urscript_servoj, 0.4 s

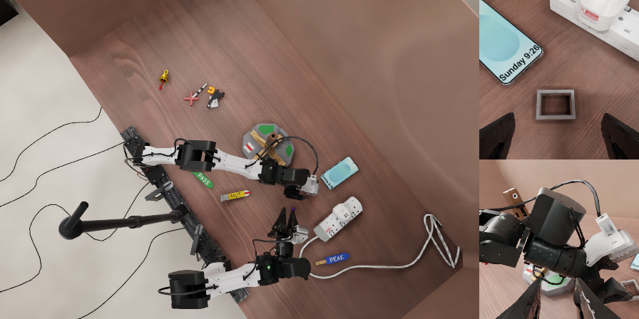R joints -27 67 33 2 -71 -11, 309 -225 223, 68 71 -19, 63 -70 -34, 24. L joints -46 140 108 -12 5 3, 443 -208 56, 45 -56 -70, -76 -64 2, 70. Camera 181 -132 1406, 8 12 -99, 81 -58 0
servoj([-0.4639, 1.1615, 0.5840, 0.0290, -1.2335, -0.1873]) # right
rq_move(192) # right
servoj([-0.8019, 2.4505, 1.8784, -0.2180, 0.0847, 0.0513]) # left
rq_move(70) # left

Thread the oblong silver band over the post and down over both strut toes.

rq_move(191) # right
servoj([-0.8123, 2.4629, 1.8880, -0.2160, 0.0401, 0.0350]) # left
rq_move(67) # left
